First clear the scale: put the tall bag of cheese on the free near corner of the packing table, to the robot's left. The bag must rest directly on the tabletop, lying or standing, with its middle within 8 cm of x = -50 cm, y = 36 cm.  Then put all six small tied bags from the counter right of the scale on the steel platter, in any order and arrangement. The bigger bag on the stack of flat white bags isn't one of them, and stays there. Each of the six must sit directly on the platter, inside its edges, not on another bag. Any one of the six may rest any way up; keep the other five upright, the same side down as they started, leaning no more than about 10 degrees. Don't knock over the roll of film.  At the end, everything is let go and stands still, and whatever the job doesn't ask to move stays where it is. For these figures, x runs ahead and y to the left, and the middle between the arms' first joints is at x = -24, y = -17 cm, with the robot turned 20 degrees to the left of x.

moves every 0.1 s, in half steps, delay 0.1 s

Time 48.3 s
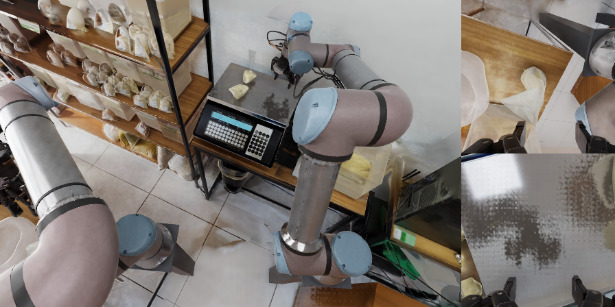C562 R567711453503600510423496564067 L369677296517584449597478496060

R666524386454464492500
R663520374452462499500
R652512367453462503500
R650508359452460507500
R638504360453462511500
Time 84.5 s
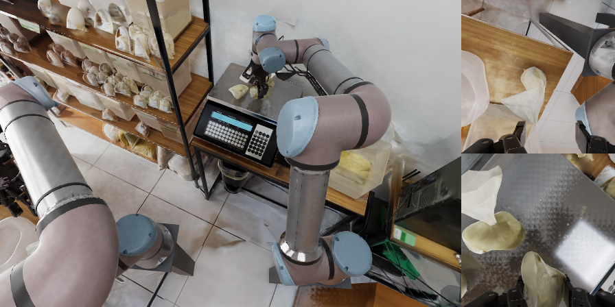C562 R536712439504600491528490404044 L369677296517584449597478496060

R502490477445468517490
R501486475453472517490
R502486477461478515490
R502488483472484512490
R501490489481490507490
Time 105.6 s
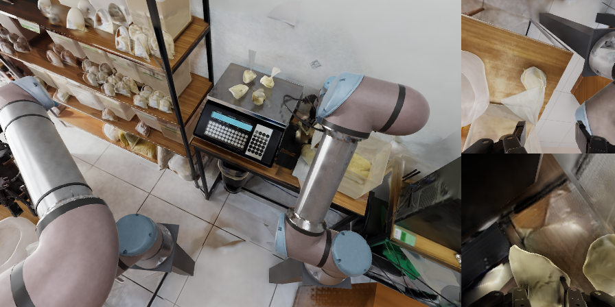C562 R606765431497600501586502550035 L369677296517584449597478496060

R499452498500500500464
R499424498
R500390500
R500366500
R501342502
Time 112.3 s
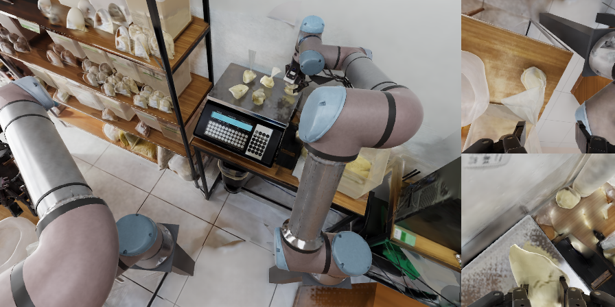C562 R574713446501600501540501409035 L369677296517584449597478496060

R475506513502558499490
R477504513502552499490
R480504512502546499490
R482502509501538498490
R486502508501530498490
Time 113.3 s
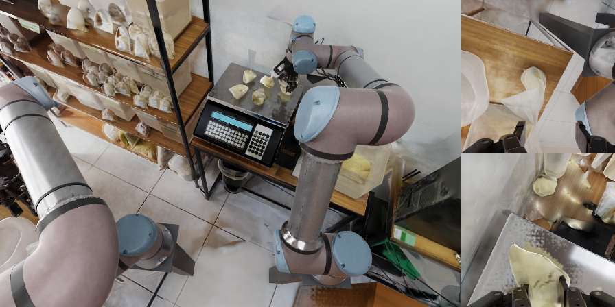C562 R569714449503600502501502400035 L369677296517584449597478496060

hold
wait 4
R500510500
R500522500
R500526500
R499530498
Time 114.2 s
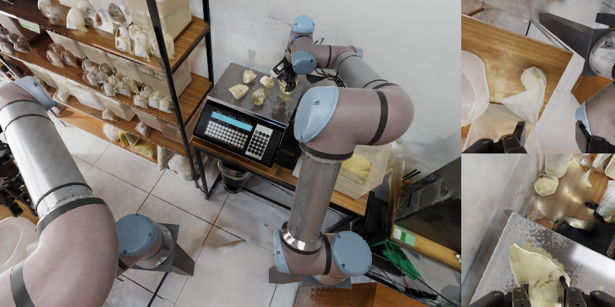C562 R569715449503600503501503400035 L369677296517584449597478496060

R499524496498500501540
R499518496498500501540
R499512496498500501540
R499508496498500501540
R499504498500500500540
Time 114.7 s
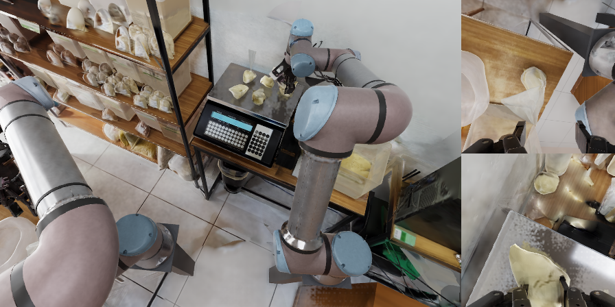C562 R569717449503600503501502400043 L369677296517584449597478496060

R499504498500500500537
R499488498500500500522
R499474498500500500512
R504442499500502500513
R506410500500504500507
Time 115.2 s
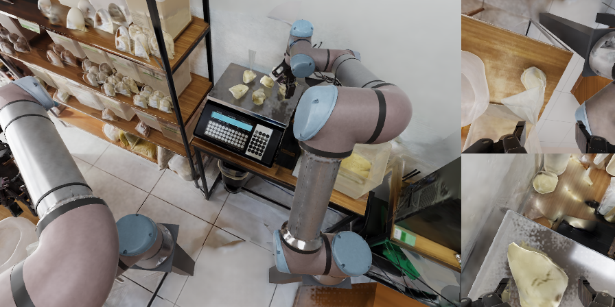C562 R568718449503600502501502400084 L369677296517584449597478496060

R531390498502514501500
R557382495505524503500
R585382491505536505500
R605386488508542506500
R587412491505536505500
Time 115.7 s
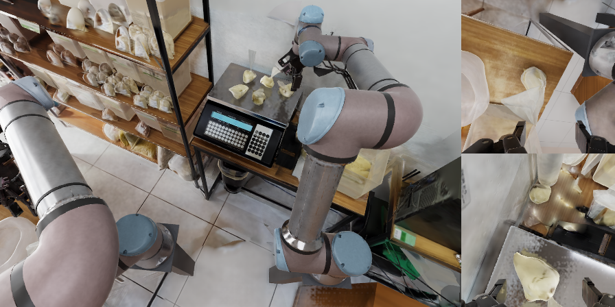C562 R574704448502600502492503400087 L369677296517584449597478496060

R562438493505524503500
R536462496502514501500
R520478499502508501500
R511484501
R507488502
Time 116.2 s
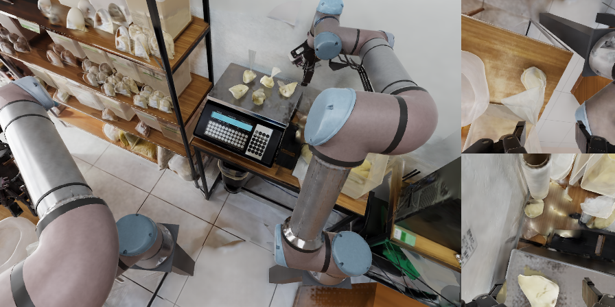C562 R582696447501600504480504402087 L369677296517584449597478496060

R504490501
R502494501
hold
hold
hold
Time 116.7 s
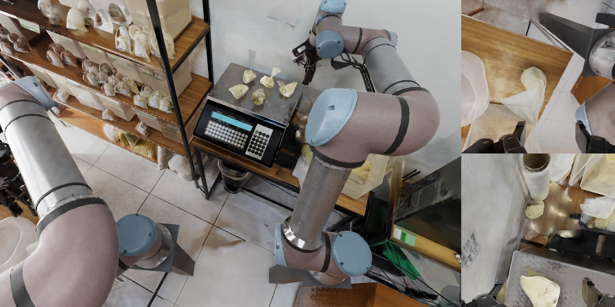C562 R583694447500600505479505402087 L369677296517584449597478496060

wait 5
R500506500500504500500
R502510501502510499500
R507514502502518499500
R513520503502528499500
R518524503504536501500
R522530504504544501500
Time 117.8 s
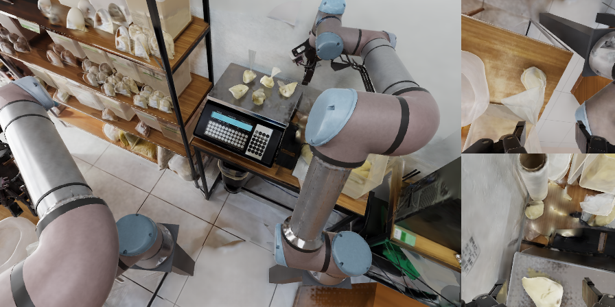C562 R584695447501600506473506404087 L369677296517584449597478496060

R528536505506552500500
R530540504507560502500
R534542503507566502500
R536546503509572504500
R538548502509578504500
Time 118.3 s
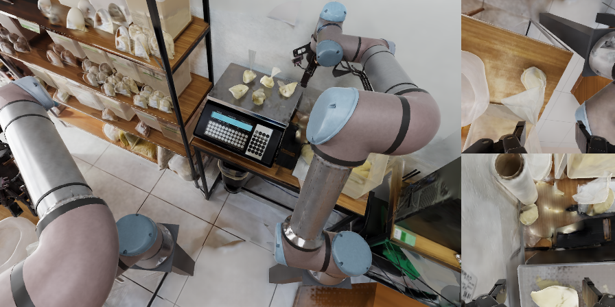C562 R587700448502600509448509415087 L369677296517584449597478496060

R540550501511582503500
R542552501512586505500
R543554499512588507500
R545554498514592506500
R545554496515594508500
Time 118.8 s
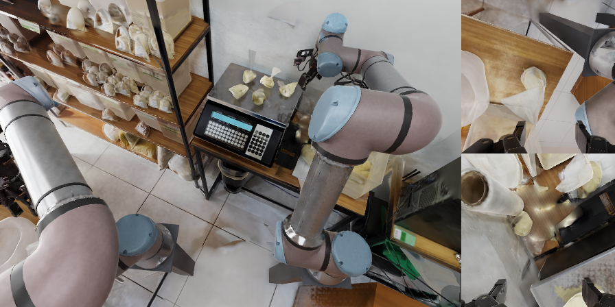C562 R593707449505599514417512445087 L369677296517584449597478496060

R546554494515596508500
R545554492515596510500
R545554490516596512500
R544552486518596512500
R543552484518596512500
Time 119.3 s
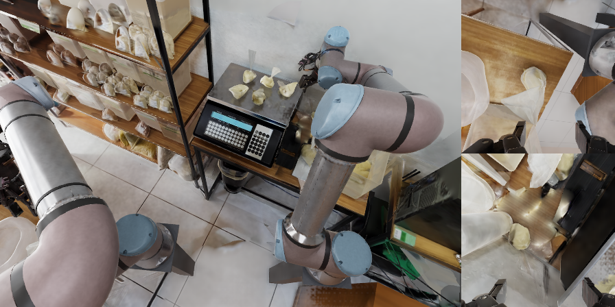C562 R599715448508598518401510492087 L369677296517584449597478496060

R543550482518594514500
R541548483518592514500
R540546481518590514500
R538542481518586514500
R536540480516582514500
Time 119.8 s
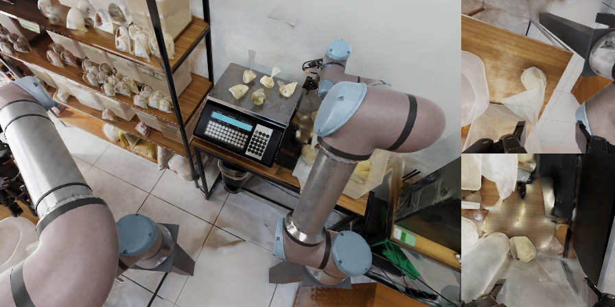C562 R605722446512597523408502540087 L369677296517584449597478496060

R533536478516578514500
R532534479516572514500
R528532480516568514500
R526528480514562513500
R522526482513554511500
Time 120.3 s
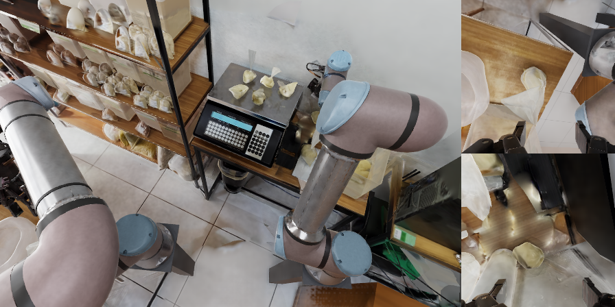C562 R610727443515595527431491572087 L369677296517584449597478496060

R520522484511548509500
R517520485508540508500
R515516488506532507500
R512512491505522505500
R509508493503514503500
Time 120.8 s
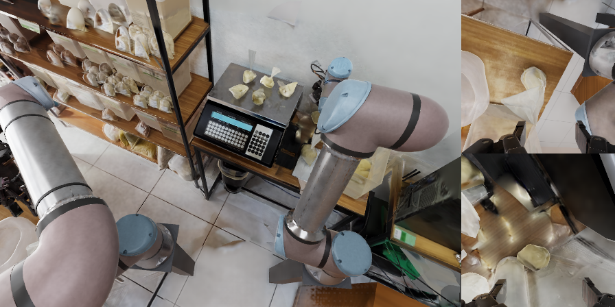C562 R612729441517594528451483585087 L369677296517584449597478496060

R505506495502508501500
R503504497
R503504497
R503504497
R501502498
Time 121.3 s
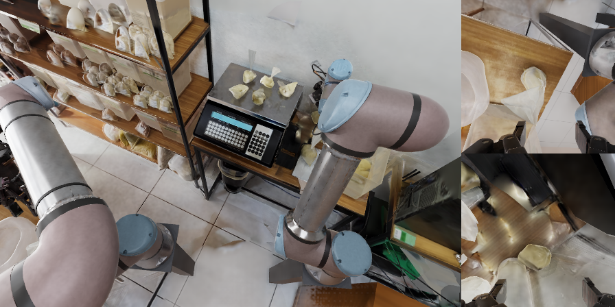C562 R613730441517594529455482587087 L369677296517584449597478496060

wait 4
R501512502
R501524502
R501536504
R501532504
R501536504
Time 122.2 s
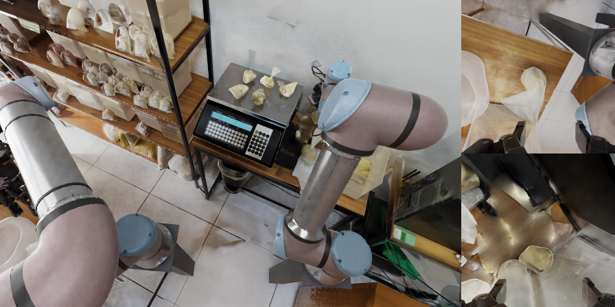C562 R613733441517594529455482588087 L369677296517584449597478496060

R502538506
R502542506
R501534504
R501536504
R501538504
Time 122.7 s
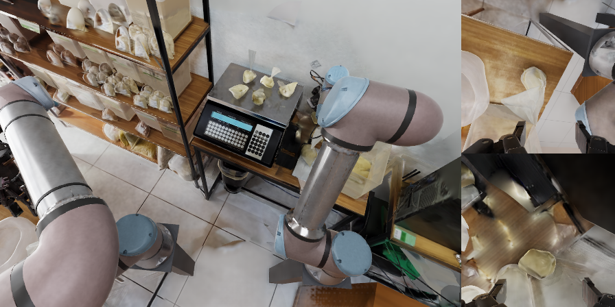C562 R613738441517594529455482588087 L369677296517584449597478496060

R502542506
R502534506
R502536506
R504538505499500502500
R504540505
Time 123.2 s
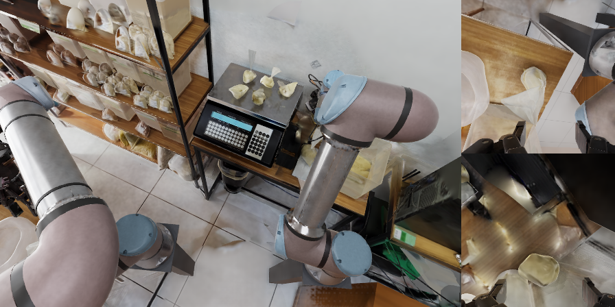C562 R614744442517594528455482588087 L369677296517584449597478496060

R504544507
R503544510
R503540510
R503540510
R503540510
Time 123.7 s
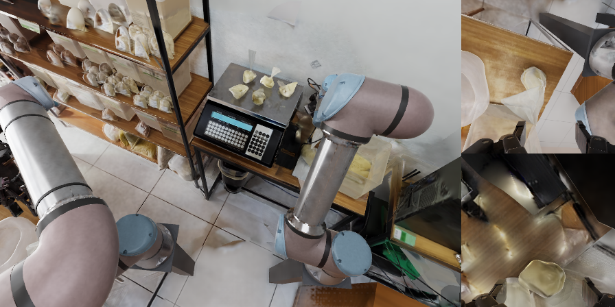C562 R614751442516595528456482588087 L369677296517584449597478496060

R503530510
R503530510
R503532510
R505534511
R505536511
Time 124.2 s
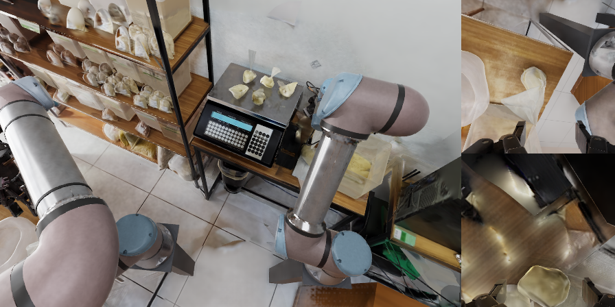C562 R615756443516595528456482588087 L369677296517584449597478496060

R505536511
R505536511
R505534511
R505530511
R503522510502500499460
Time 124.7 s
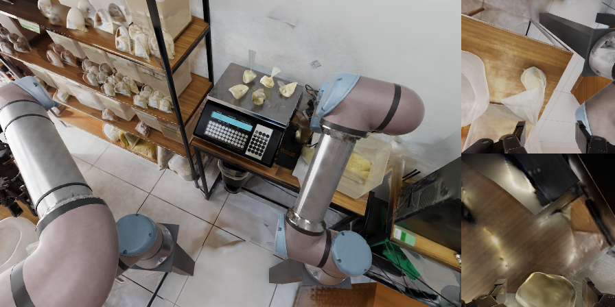C562 R615762444516595528456482588087 L369677296517584449597478496060

R502514508502500499460
R502508506502500499460
R501502504
R499500504500500500460
R499498502500500500460
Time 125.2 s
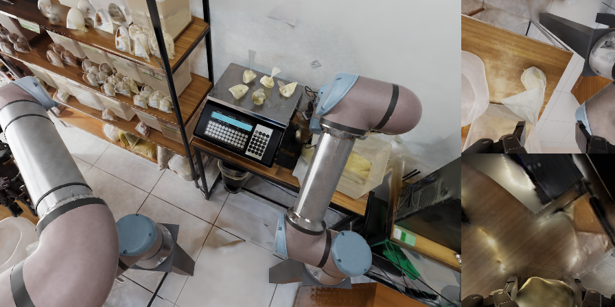C562 R616764445517595528456482588058 L369677296517584449597478496060

R499498502500500500460
R498498501500500500460
R498490501500500500460
R500480500500500500465
R500452500500500500480
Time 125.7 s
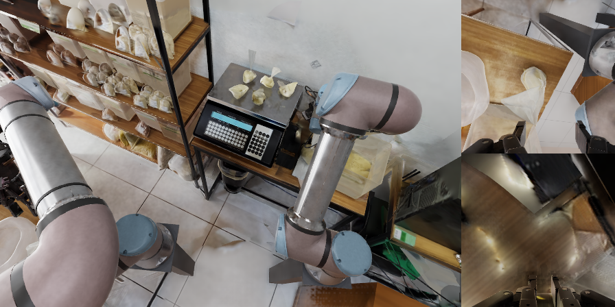C562 R616764445517595528456482588014 L369677296517584449597478496060

R500424500500500500491
R500392500500500500493
R500370500
R500348500
R500332500
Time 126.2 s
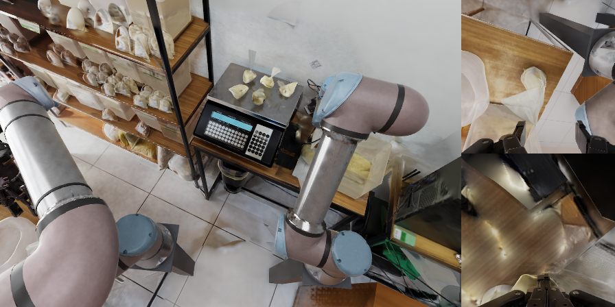C562 R616753445516595528456482588000 L369677296517584449597478496060

R498322499
R496316499
R496358499
R475364499
R454368500
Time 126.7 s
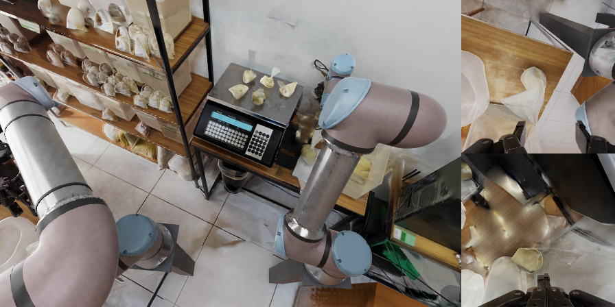C562 R615728445516595528456482588000 L369677296517584449597478496060

R419372501
R393374504
R409406502
R432436502
R461462500
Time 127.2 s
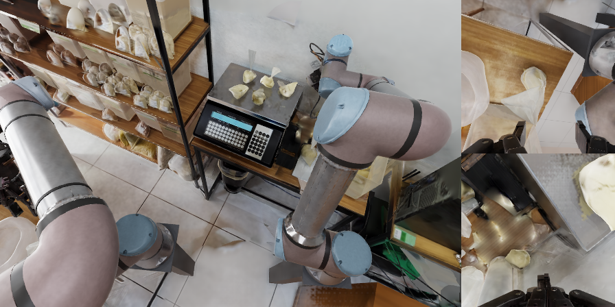C562 R604711446516595528456482588000 L369677296517584449597478496060

R479480500
R492488500
R496492499
R498494501
hold
